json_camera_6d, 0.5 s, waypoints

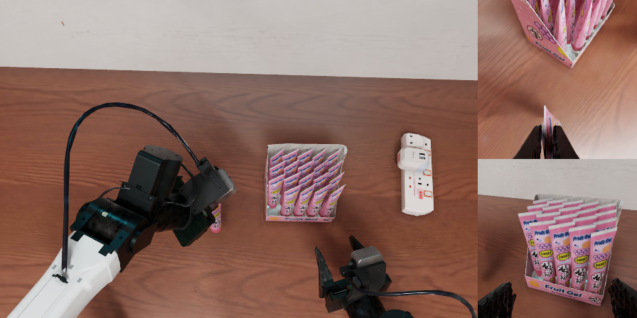R 170 159 690, -28 -74 61, 96 -26 12, 65. L -52 86 717, 53 4 85, 54 75 -37, 6. Camera 878, 0 -44 -90
{"right": {"position": [0.170, 0.159, 0.690], "rotation": [-0.072, -0.619, -0.782, 0.957, -0.263, 0.120], "gripper": 0.065}, "left": {"position": [-0.052, 0.086, 0.717], "rotation": [0.654, -0.656, -0.377, 0.542, 0.754, -0.370], "gripper": 0.006}}

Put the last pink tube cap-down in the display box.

{"right": {"position": [0.170, 0.159, 0.690], "rotation": [-0.081, -0.618, -0.782, 0.953, -0.278, 0.122], "gripper": 0.065}, "left": {"position": [-0.051, 0.079, 0.710], "rotation": [0.644, -0.659, -0.388, 0.549, 0.752, -0.365], "gripper": 0.000}}
